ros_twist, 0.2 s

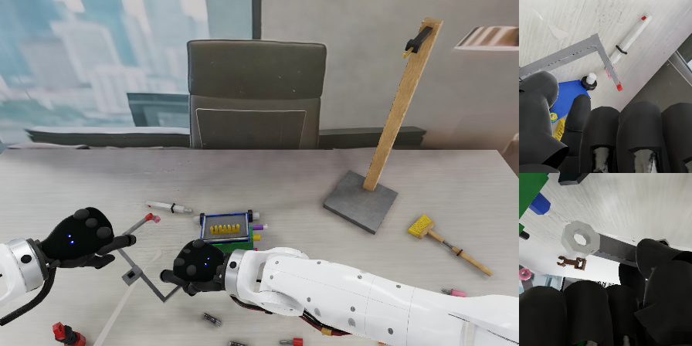R 369 142 70, -21 49 -85, -67 -70 -24, 3, tips -8 -142 185, -3 -149 183, -19 -117 104, -8 -115 99, 5 -116 88. L 415 260 134, 16 -20 -97, 85 -47 24, 20, tips -16 142 198, -11 163 190, -13 122 113, 1 121 103, 13 122 90. Camera 90 -16 695, 69 -1 -73, -2 -100 0

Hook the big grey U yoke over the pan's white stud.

right_twist: {linear: {x: -0.048, y: -0.022, z: 0.030}, angular: {x: 0.48, y: 0.32, z: -0.36}}
right_gripper: {position: 0.000}
right_thumb: {thumb_x: 0.000, thumb_y: 0.000, thumb_z: 0.000}
right_index: {index_x: 0.000, index_y: 0.000, index_z: 0.000}
right_middle: {middle_x: 0.000, middle_y: 0.000, middle_z: 0.000}
right_ring: {ring_x: 0.000, ring_y: 0.000, ring_z: 0.000}
right_little: {little_x: 0.000, little_y: 0.000, little_z: 0.000}
left_twist: {linear: {x: -0.030, y: -0.020, z: 0.090}, angular: {x: -0.56, y: -0.05, z: 0.44}}
left_gripper: {position: 0.029}
left_thumb: {thumb_x: -0.011, thumb_y: -0.012, thumb_z: 0.006}
left_index: {index_x: -0.007, index_y: 0.011, index_z: 0.007}
left_middle: {middle_x: 0.000, middle_y: 0.000, middle_z: 0.000}
left_ring: {ring_x: 0.000, ring_y: 0.000, ring_z: 0.000}
left_little: {little_x: 0.000, little_y: 0.000, little_z: 0.000}
